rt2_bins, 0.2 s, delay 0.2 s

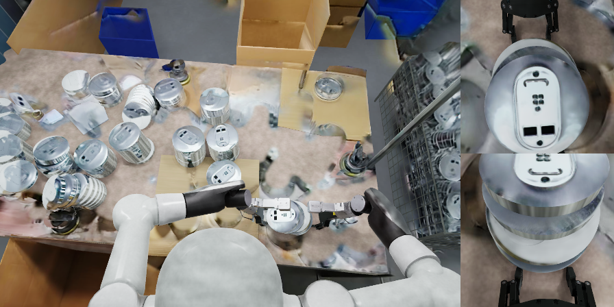R 323 -361 12, 3 46 -88, 100 -5 1, 59. L 330 -154 25, -4 -46 -89, -100 7 0, 53. Camera 70 -24 1214, 41 1 -91, 0 -100 -1

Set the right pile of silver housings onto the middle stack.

0 129 127 129 128 127 128 38 128 126 129 128 128 128 64
